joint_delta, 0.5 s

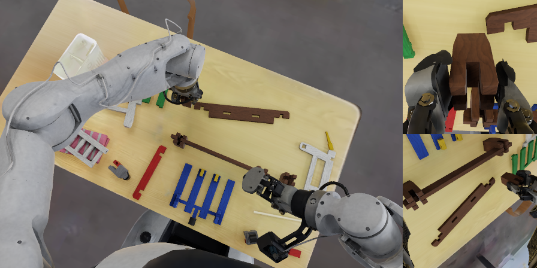R joints 26 -26 -31 -130 -105 -35 -21, 281 -69 243, -1 65 -76, 17 75 64, 120. L joints 17 -59 -9 -68 4 41 -73, 480 207 82, -1 -2 -100, 12 -99 2, 37. Camera 204 42 920, 22 9 -97, 39 -92 0

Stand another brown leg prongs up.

R500500500500500500500501 L509481543484476469540464
